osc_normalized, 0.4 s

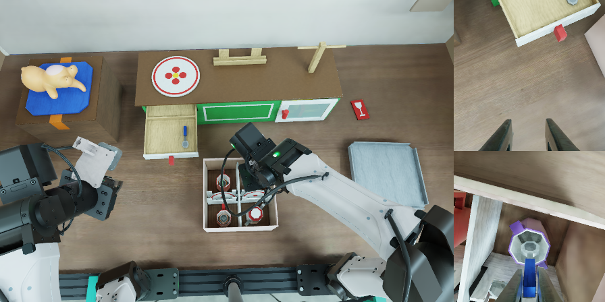R 254 -58 99, 18 5 -98, 24 -97 -1, 7. L 212 262 231, 45 -19 -87, -39 -92 0, 22. Camera 68 28 791, 35 -1 -94, -3 -100 0

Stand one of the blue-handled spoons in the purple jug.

[0.004, 0.002, -0.072, -0.003, 0.003, 0.000, 0.94, 0.000, 0.000, 0.000, 0.000, 0.000, 0.000, 0.50]
